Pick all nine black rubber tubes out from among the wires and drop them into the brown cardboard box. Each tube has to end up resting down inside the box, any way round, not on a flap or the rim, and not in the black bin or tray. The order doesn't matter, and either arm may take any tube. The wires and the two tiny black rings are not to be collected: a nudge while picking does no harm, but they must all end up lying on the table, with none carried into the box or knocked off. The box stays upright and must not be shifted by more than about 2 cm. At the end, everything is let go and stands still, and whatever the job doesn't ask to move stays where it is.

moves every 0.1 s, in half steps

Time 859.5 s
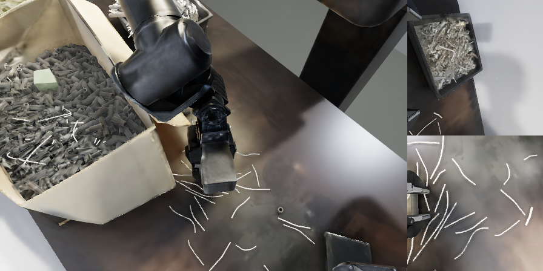C563 R503654305503597475401500488030e472572383 L541622237427558462456503590106e627582328

R500472500
R500454497
R496446499
R495464496
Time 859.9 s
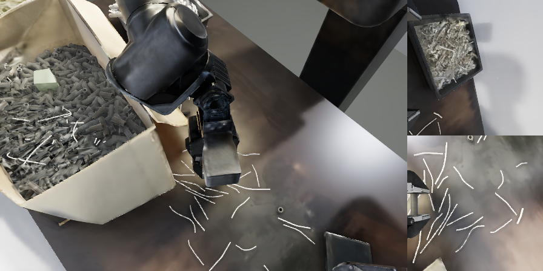C563 R504645305503597475401500488030e471572383 L541622237427558462456503590106e627582328

R495488496e489492501
Re492492501
R494500501
hold
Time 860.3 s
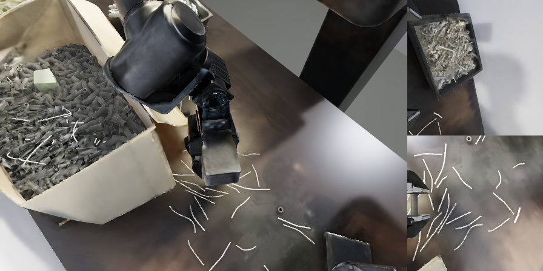C563 R503644305503597475401500488030e470571383 L541622237427558462456503590106e627582328

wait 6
R497466500491492498490
R494432501484484497490
R480402502480480499490
R471390504480482499490
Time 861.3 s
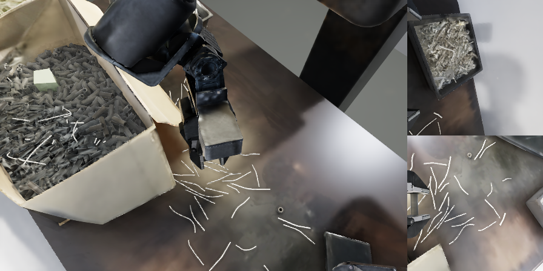C563 R502631306509594466403501477030e463565388 L541622237427558462456503590106e627582328

R455390507481486497490
R448394509483488499490e437430544
R430404515484492500490e438424555
R418412517484494500490
